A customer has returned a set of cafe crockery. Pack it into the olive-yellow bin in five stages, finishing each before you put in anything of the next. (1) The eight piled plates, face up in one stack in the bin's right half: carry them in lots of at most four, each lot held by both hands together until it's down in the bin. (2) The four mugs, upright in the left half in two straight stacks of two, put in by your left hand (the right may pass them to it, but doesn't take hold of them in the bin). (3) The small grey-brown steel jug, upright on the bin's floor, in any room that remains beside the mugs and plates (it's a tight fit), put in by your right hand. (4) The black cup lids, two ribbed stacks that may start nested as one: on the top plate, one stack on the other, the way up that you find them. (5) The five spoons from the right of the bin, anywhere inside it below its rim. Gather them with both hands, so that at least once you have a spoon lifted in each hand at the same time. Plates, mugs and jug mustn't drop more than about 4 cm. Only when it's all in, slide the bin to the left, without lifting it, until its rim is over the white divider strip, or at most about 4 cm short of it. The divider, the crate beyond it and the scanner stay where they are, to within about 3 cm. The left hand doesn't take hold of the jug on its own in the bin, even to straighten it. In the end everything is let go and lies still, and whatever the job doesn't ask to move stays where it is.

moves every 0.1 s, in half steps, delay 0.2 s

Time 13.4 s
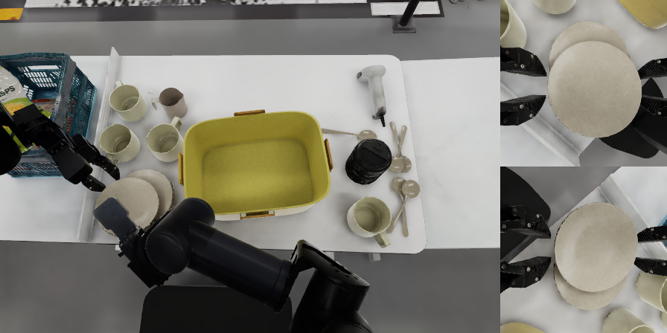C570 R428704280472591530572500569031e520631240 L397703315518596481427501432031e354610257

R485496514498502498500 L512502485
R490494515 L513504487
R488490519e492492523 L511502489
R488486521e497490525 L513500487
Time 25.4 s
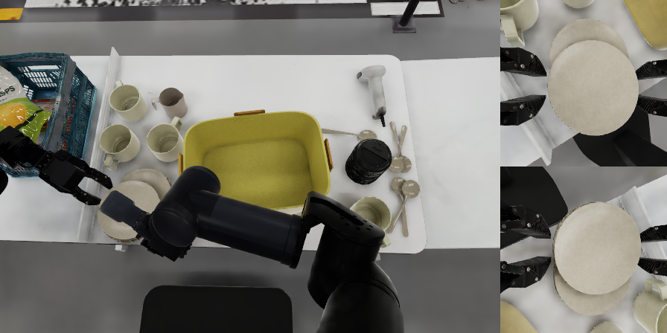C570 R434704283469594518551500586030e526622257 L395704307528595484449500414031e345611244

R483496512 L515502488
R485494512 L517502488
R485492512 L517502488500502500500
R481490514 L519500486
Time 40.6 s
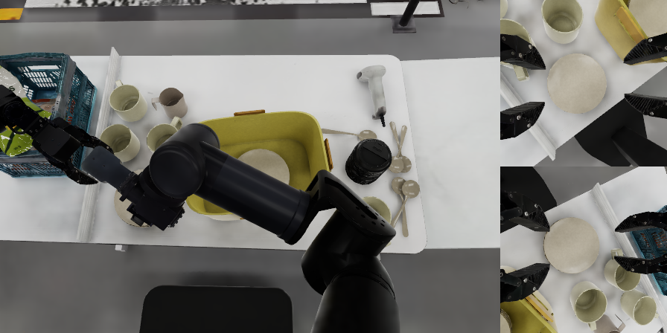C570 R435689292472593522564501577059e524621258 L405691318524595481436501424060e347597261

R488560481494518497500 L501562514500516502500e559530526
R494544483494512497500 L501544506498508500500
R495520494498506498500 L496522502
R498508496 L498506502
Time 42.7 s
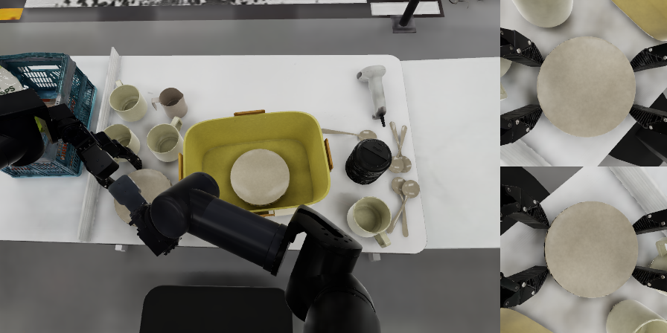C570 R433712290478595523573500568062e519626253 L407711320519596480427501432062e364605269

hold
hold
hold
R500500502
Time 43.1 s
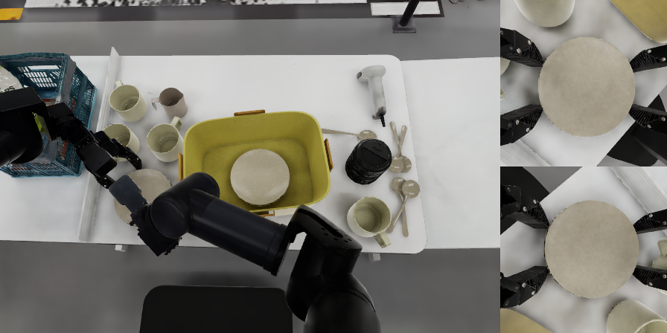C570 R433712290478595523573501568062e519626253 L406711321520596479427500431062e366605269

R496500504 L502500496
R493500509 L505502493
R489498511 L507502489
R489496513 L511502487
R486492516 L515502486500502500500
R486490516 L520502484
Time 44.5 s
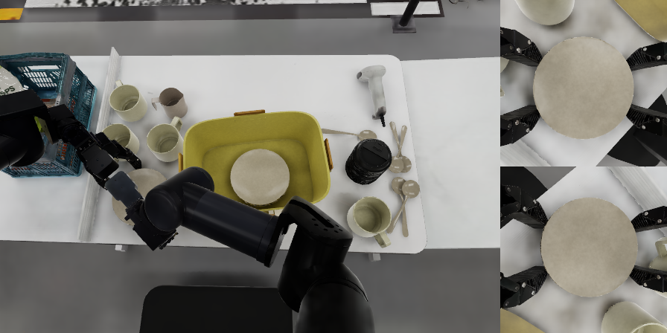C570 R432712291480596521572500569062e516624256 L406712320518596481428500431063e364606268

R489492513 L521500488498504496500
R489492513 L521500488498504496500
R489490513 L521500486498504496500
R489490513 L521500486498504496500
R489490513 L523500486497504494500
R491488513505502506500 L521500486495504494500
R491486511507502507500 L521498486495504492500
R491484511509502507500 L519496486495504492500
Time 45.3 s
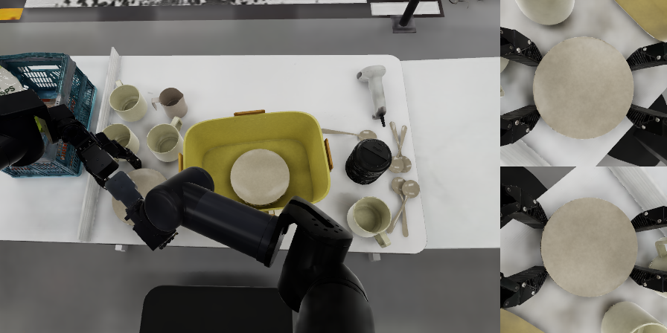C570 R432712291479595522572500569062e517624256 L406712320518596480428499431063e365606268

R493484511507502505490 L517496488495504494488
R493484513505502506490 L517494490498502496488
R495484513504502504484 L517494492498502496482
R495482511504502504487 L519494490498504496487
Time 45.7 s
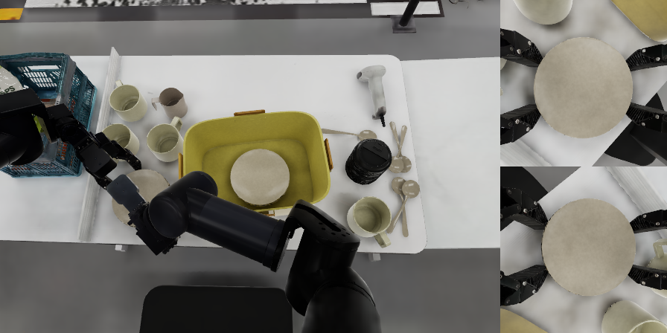C570 R432711291477594524572500569055e519624255 L406711319520596479428499431056e365606269

R497482508504502504483e511494507 L519494490498504496483
R499482508502502504487e511492509 L519492490500502496487
R497476510504502504488 L517488490500502496488
R495472511504502504492 L519484488498502496492
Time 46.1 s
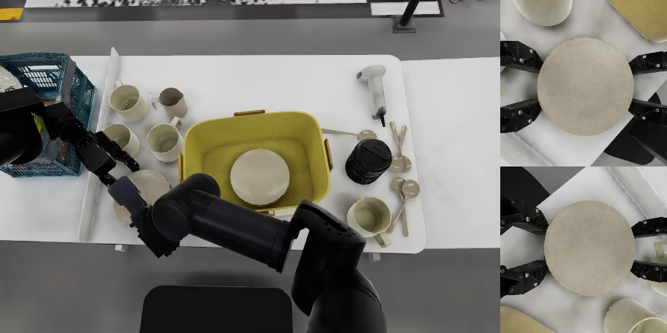C570 R433710290477594524572500569038e521624254 L406710320520596479427500431038e364605269

R493468511502502504495 L517480488498502496495
R491464513 L519476490
R491468513 L519480488
R495474513 L521484488
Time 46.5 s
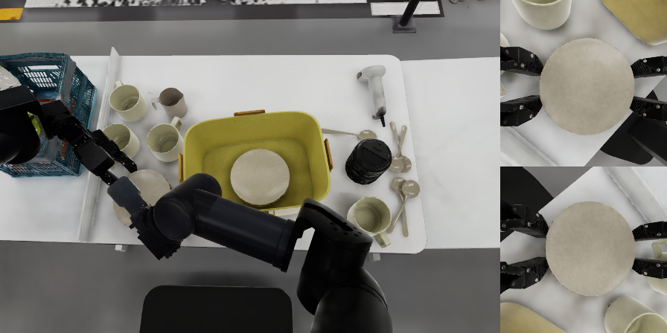C570 R434706289477594524572500569032e523624255 L407706319520596478428499431032e361604268

R493480513 L521492488
R490486515 L519496488
R488488515 L517498490
R488488517 L517500490
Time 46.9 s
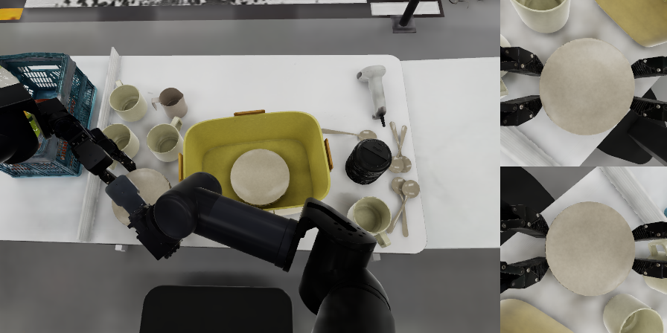C570 R435705288477594524572500569032e524623255 L407705319520596479428500431032e360604267

R488486517 L517500490
R488486517 L517498488
R488486517 L517498488
R488486517 L517498490
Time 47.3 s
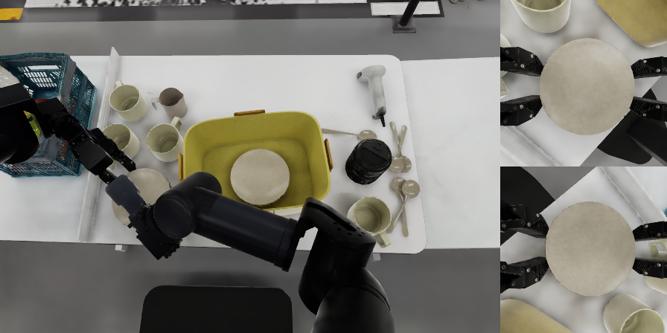C570 R434705288477594524572500569032e524623255 L407705319520596479428500431032e359604267

R488484517 L517498490
R488484517 L517498490
R488486517 L517498490
R488486517 L517498490
R490474517504498502500 L514486484498500496500
R488462517504494502500 L512472483498496496500
R484438520504488504500 L504448477497488494500
R484420520502482504500 L499428472495482492500
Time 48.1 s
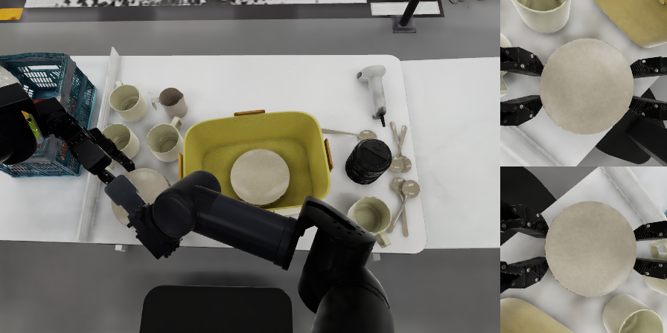C570 R435703289477595523570499571032e523622257 L406702318520596479429499429031e355602265

R487414528502476504500 L503418474497478492500
R489416531504472504500 L508416477499476492500
R494420539504470504500 L514424478499474492500
R497424545503468506500 L518432482499472494500
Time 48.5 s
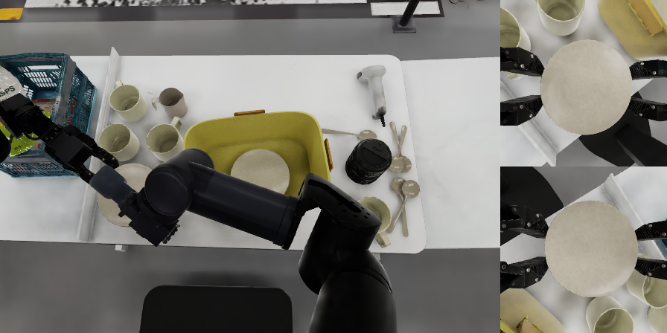C570 R435690291474595518557500582032e524615264 L402687315525595482444499417031e343597258

R502426552505466506500e515412569 L524438483499470494500
R501428550504464504500e518400571 L524440483499470492500
R501428550506462503500 L524440483499470492500
R501428546504462504500 L523440486499470494500
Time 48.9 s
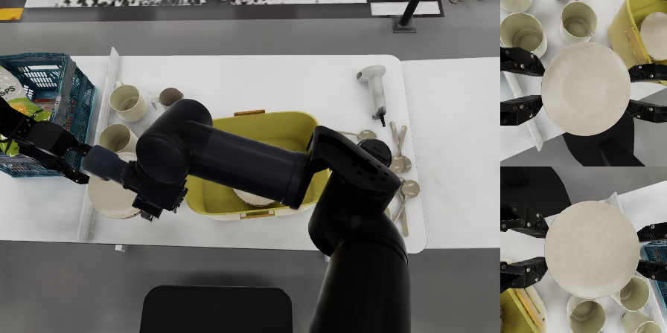C570 R438678298470595510534501594032e528602275 L400676314530595489468499405031e335593251

R516440538502468504500 L539448490501476494500
R530450535505472506500 L554456494502480496500e510516503
R545470521502480504500e553434502 L572472496500488496500e526530519
R552482515502488502500e553452492 L582484499502494496500
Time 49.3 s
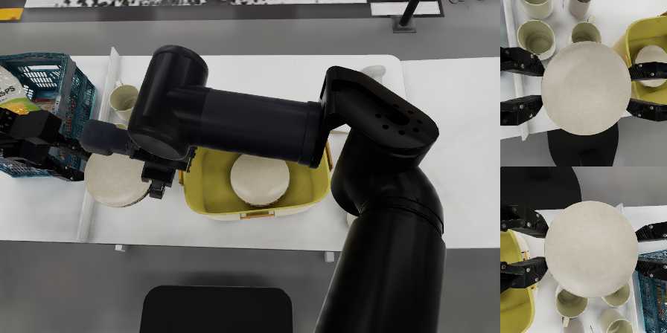C570 R444668307468595504511500599031e534585282 L404666313532595496490499401031e334592249

R551490511500490504500 L585490501502498496500
R523490504500494504500 L556492500
R522490500500494504500 L554492500502500498500
R536488502501492506500 L569494503
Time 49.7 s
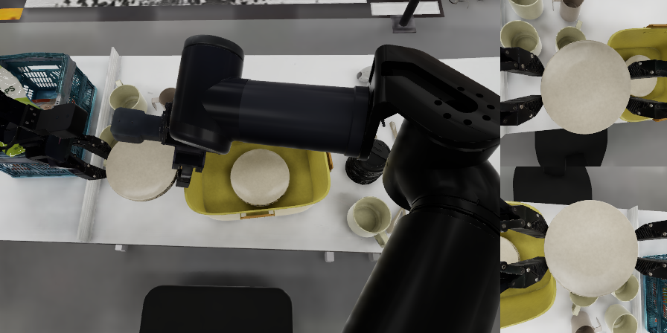C570 R457667310469595502507500600031e544577279 L416665313534594498494500400031e341597255

R555492506500494504500 L589490503502500496500
R526492501500494504500 L559492502
R524492501500492504500 L557494502502500498500
R539490504501490506500 L569496505502498498500
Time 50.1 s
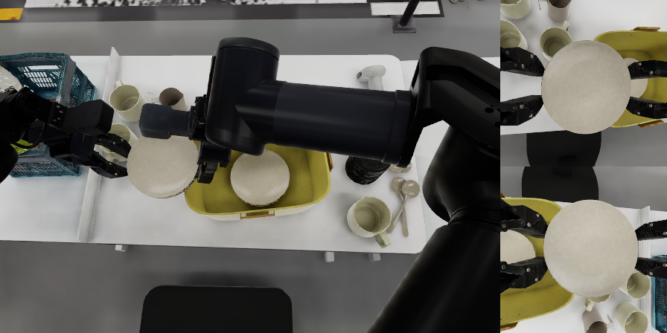C570 R468667312469595502504500600031e552573275 L428665314534594498497499400031e348600261

R553492504498492504500 L583492505502498498500
R526492499498494504500 L557492504
R526492501501494506500e525500475 L557492506
R539492504501492506500 L569492507502498498500
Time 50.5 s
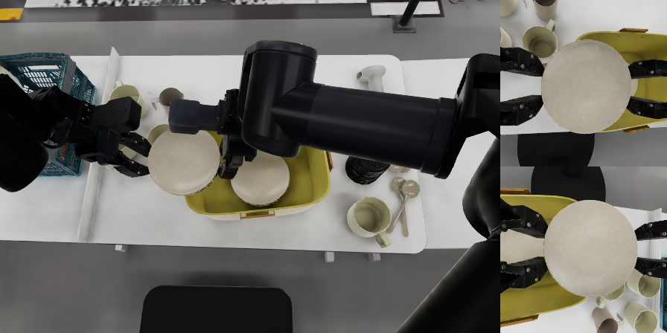C570 R479667314469595501501500600031e559571270 L439665315533594499500499400031e358603266

R551494503498494504500 L581492505
R526494501498494504500 L557492504502500498500
R526494501498492504500 L555490506502498498500
R541492506501490506500 L569492507
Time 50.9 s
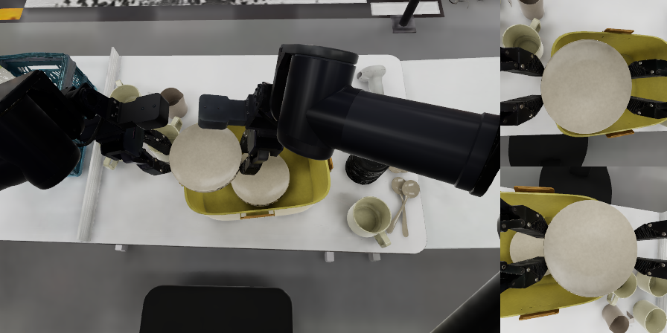C570 R491667316468595500498500600031e565569264 L450665316533594500502499400031e368605271

R553494506500492504500 L581490507504498498500
R528496501498494504500 L555492506
R522496500498494504500 L549492507502498498500
R526494501500494504500 L553492506
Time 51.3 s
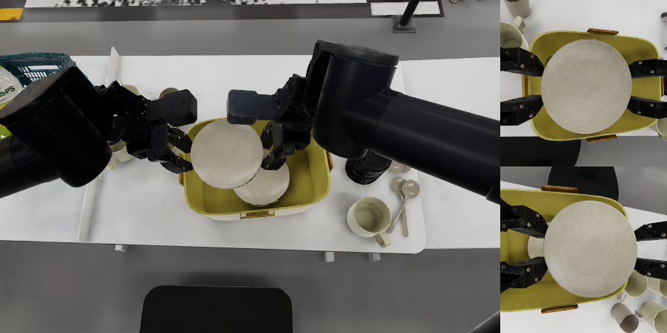C570 R502667318468595499495499600031e569568259 L462665316533594501505499400031e378606274

R528494501498496504500 L557490506
R516494500498494504500 L543490507504500498500
R508494501500494504500 L535490506
R498494496500494504500 L525492503502500498500
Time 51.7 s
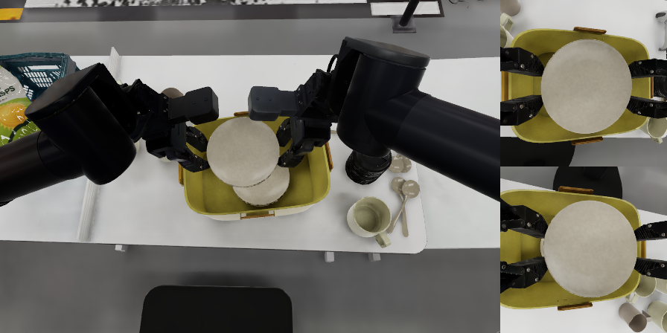C570 R510667320468595498493499600031e571568256 L470665317533594502507499400031e386606275

R495496494498496504500 L523492504
R496494496 L523492506
R496494496 L523490506504500498500
R494496497500494504500 L523490504
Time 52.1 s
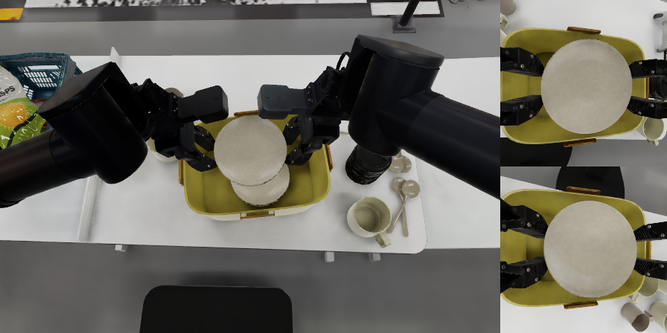C570 R514667321467595498492499600031e572568255 L473665317533594502508499400031e390606275

R494496497500494504500e502510496 L523492504
R493496495 L522492502
R487494495 L518492502
R483494496 L514490502
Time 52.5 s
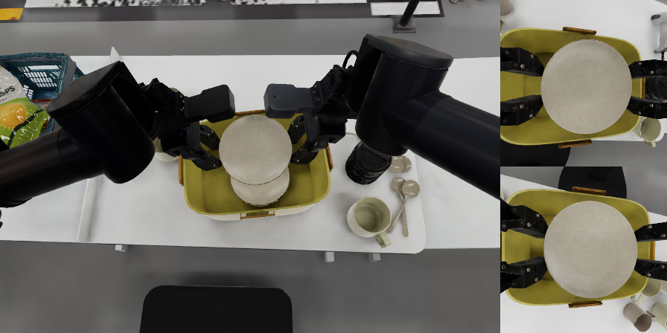C570 R516667321468595498491499600031e572569254 L476665318533594502509499400031e392606276

R479494494 L510490503
R477494494 L508490503
R477494494 L508490503
R477494494 L508492503
R477494494 L508492503
R477494494 L508492503
R477494494 L508492501
R477494494 L508492501
R477494494 L508492503
R477494494 L508492503
R477494494 L508492503
R479506494 L510504503
R479518494 L510518503
R479544492498496502500 L512542501
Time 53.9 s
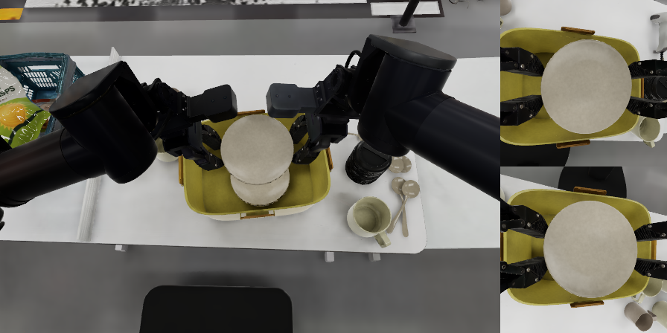C570 R516667321467595499492499600031e572570254 L476665318533594503509500400031e393607275

R481562492 L514558499
R479546488496494502500 L512540495
R479546490 L512540497
R479558496500496502500 L514554502
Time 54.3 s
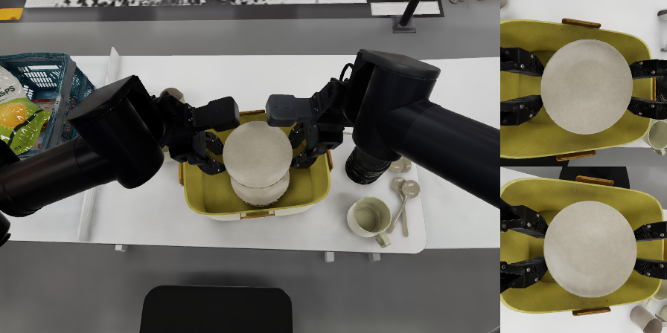C570 R516677321468595498491499600031e570573257 L476676318533594502509499400031e393611272

R479552488 L514548497
R479548488 L514542497
R479546494498496502500 L516542500
R477544490 L516538496
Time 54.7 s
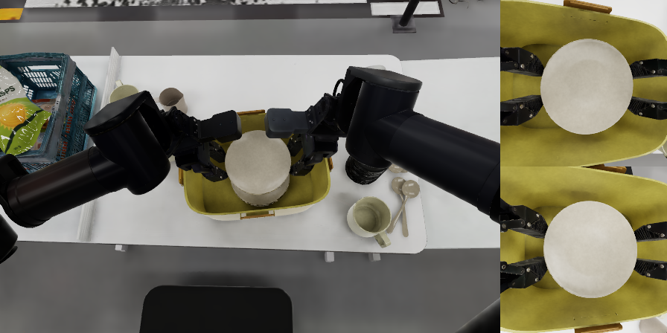C570 R516688322469595499491498600031e567577259 L476687318533594503509500400031e394614268

R477534492500496502500 L514528500e506500501
R477528492e488524503 L516520500e506496503
R473522493498496502500 L514514502
R471508495 L514504502
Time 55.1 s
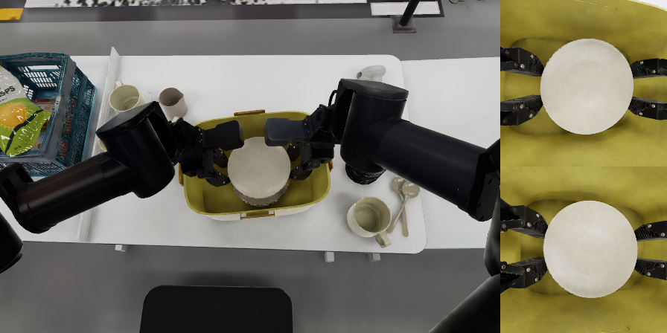C570 R517696321471596498491499600031e564581261 L476695318533594503509500400031e396616267

R472506497 L516502498
R474508497500498502500 L518502498
R471510495 L518506498
R471508495 L520504498
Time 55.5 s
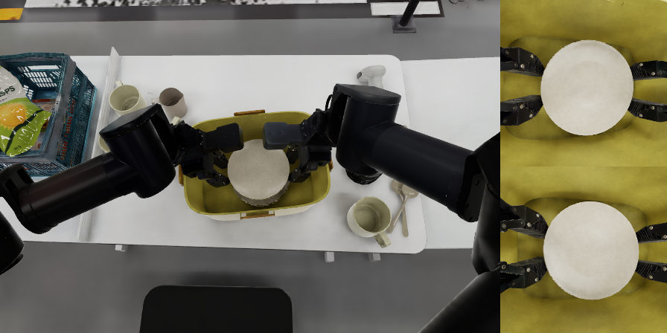C570 R516699321473596498491499600031e563583262 L476698318532595503509500400031e396616267

R473508493 L522502500e507492507
R475508495498496502500 L524500499e507490509
R473502495498496504500 L520492502
R471498495500496504500 L518488502
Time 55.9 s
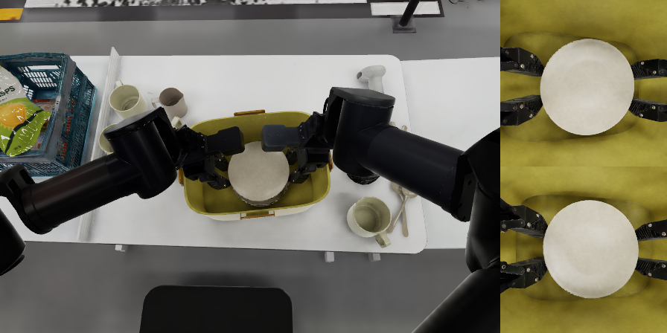C570 R516702321474597498491499600031e562584262 L476701318532595503509500400031e396616267

R473498493501496506500 L520486502
R471496493499496506500 L520486502
R473496491499496506500 L520486500
R471496493499496506500 L520488502
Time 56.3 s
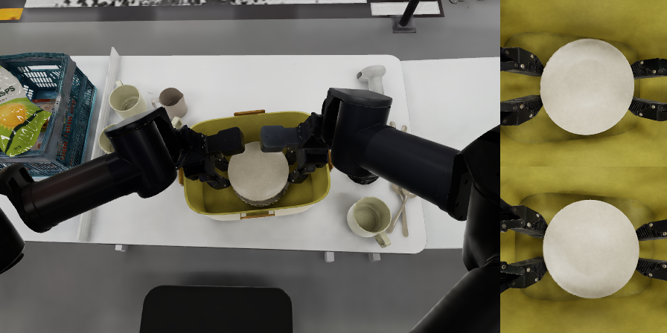C570 R516702321474597499491499600031e562585263 L476701318532595503509500400031e397615267

R471496493499496506500 L518488502
R471496493499496506500 L518488502
R471496493498496504500 L520486500
R471496493498496504500 L520486500
R471496493499496506500 L518488502
R471496493499496506500 L518488502
R471494493499496506500 L518488500
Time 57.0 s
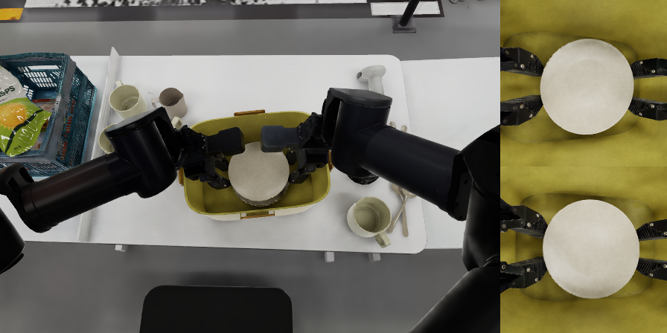C570 R516702321474597499491499600031e562585263 L476701318532595503509500400031e397615267

R475496493498496504500 L514488500500502498500
R479496494498496502500 L510490501
R489496495500498496500 L502492502500500502500
R498496496501498494500 L494496503501500506500
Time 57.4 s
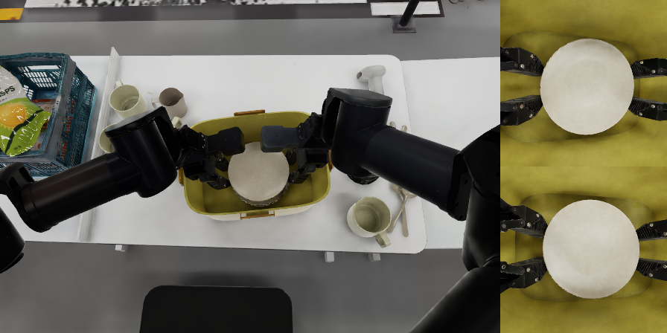C570 R516702321475597498491499600031e562584263 L476701318532595502509499400031e397615268

R498488500502498496500 L494484501501500508500
R500480500500500496500 L490476501501500508500
R500468502 L494452503500500500500
R494462501 L496432502502500496500
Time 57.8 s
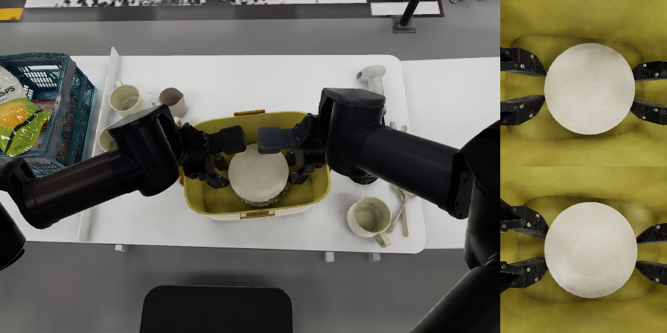C570 R517700321479598498491500600031e562583263 L474698318527596502509500400031e396613269

R496460502 L492406505503502488500e444474522
R494460503 L496388500502506480500e430472520
R484464500502498498500 L476392521504500483500
R474468497504494496500 L470402521502496484500
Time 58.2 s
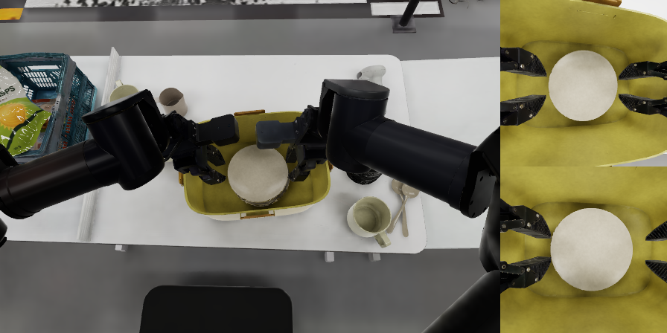C570 R517693320480598498491500600031e564580263 L472681318534594502508499400031e389609272

R436486483505484487512 L444436544502488496500
R408502472506476479512 L422464563498480504500
R375512461506468477520 L409482572497474510500
R379516461507470475514e410534564 L402492577498470514500
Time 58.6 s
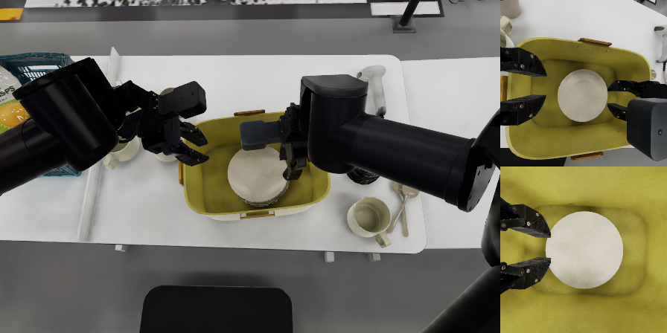C570 R504690317493600500479498598042e557580269 L459667327537593506518499402031e378603275

R377518459507470475520e394540562 L402492577496472515500
R380522454505470475514 L400492579496472515500
R412532467504478481513 L403500575498472514500
R445544478501486488507 L413510566497474512500
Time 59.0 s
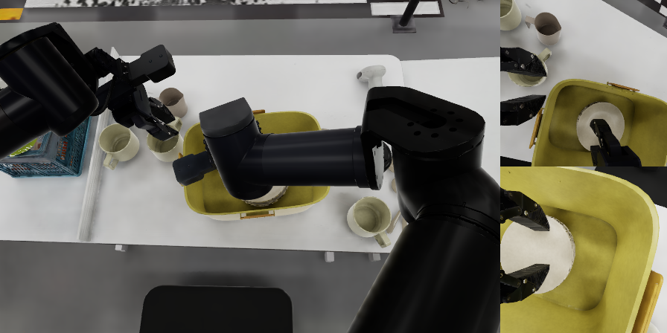C570 R480694310510599506459498591063e539586279 L440666343526596509538499407031e377598278

R483556492501496494500 L440534543497484508500
R495562494 L465554528498490504500e512502501
R510558497 L485572508
R510550501498498498500 L492578499
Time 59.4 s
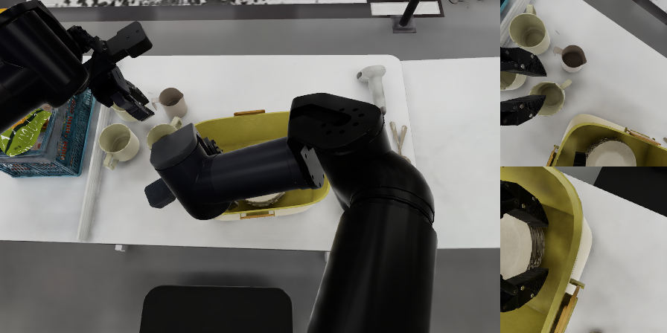C570 R476703309513599508456499590067e528591282 L430672352520597511547500412031e378596280

R519530508500496500500 L499562494
R529514511500496500500 L497542494
R540504514500496500500 L498520500
R543500522502494498500 L500508498
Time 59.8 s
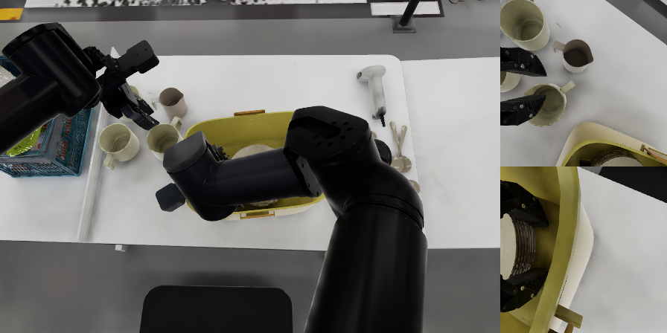C570 R479710309513599507453500588067e528594280 L429684352520598510548500412031e380599279

R545498525502494498500
R543498522
R547498523502496500500
R545498521502494500500
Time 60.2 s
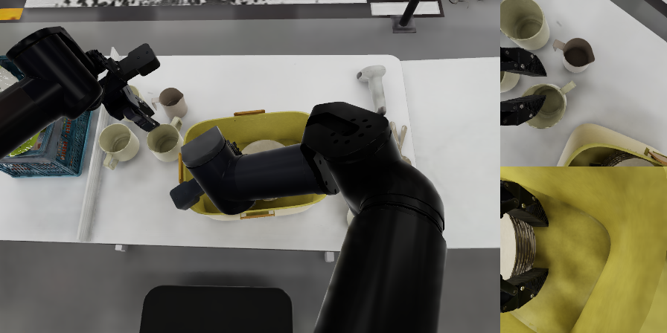C570 R487711313513599508449500586068e533591280 L428685351520598510548500412031e381600278

R534492516
R523484512500498498500
R506480503
R498480500e510496497
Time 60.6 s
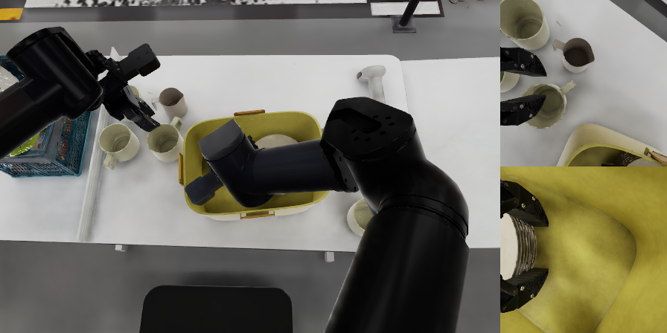C570 R493709315513599508446500584068e538589279 L429685351520598510548500412031e381600278

R496478500e512496497 Le496490504
R496478500 Le496490504
R498454502 L494498505
R498432504
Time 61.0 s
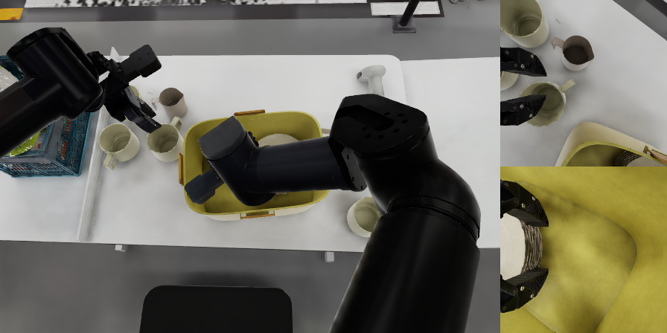C570 R493705315513599508446500584068e540586279 L429685351520598510548500412031e381599279

R497406506
R494388505
R496378504502502504500
R502378504502504504500
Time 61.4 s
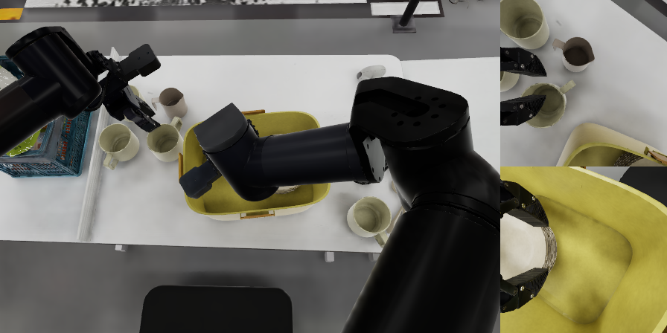C570 R494688315514599507446501584068e546577278 L429685351520598510548500412031e381599279

R532402499501516510495
R558422496502528518495
R593446488501540524490e608492398
R605460485499546528492
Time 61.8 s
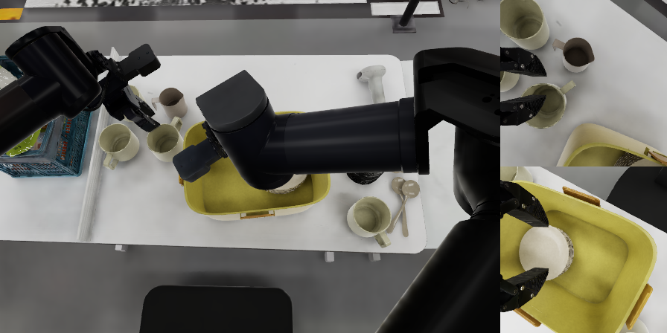C570 R501668314508599506457498590065e558567270 L429685351520598510548500412031e380599279

R616472479497552528487
R615468484499550528491
R617468485499550528487
R621468487499552528491 Le496490504
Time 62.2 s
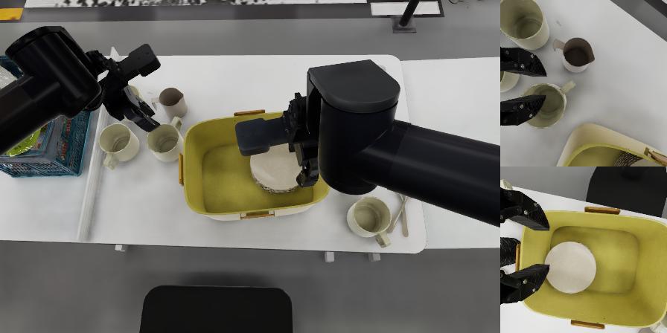C570 R524661310489599505491494599052e576565246 L429685351520598510548500412031e380598279

R617470487499548526488 Le497488506
R614472490501546524492 L494498503
R584478495500536518492
R558484498499524512495
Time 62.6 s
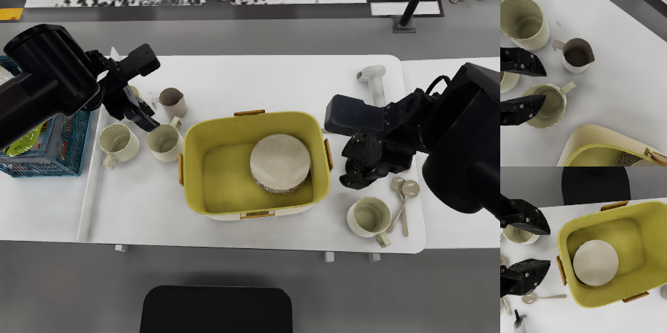C570 R547656306472595510527498596039e583564225 L428685352519598511548500412031e380598279

R524490499501510506500
R510494501
R498496502
R498496502
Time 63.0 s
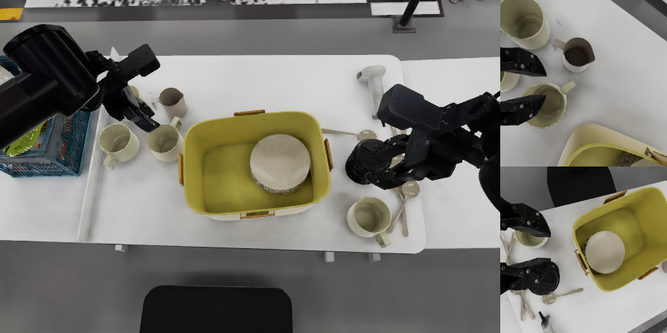C570 R554654305468594512537500593035e583563218 L428685351519598510548500412031e380597279

R498498502
R498498502
hold
L502512502
L502522502
L502540498
